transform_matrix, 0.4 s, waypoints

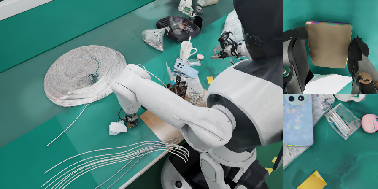R 363 -356 204, 81 19 -56, 26 -96 5, 120. L 376 284 13, 0 1 -100, -100 2 0, 37. Camera -81 568 1106, 44 -34 -83, -62 -78 0
right matrix: 0.532 0.261 0.805 0.363 0.188 -0.964 0.188 -0.356 0.825 0.051 -0.562 0.204; gripper: 0.120
left matrix: -0.022 -1.000 0.001 0.376 -1.000 0.022 0.007 0.284 -0.007 -0.001 -1.000 0.013; gripper: 0.037

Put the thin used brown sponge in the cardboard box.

left matrix: -0.022 -1.000 0.000 0.375 -1.000 0.022 0.006 0.284 -0.006 0.001 -1.000 0.022; gripper: 0.000
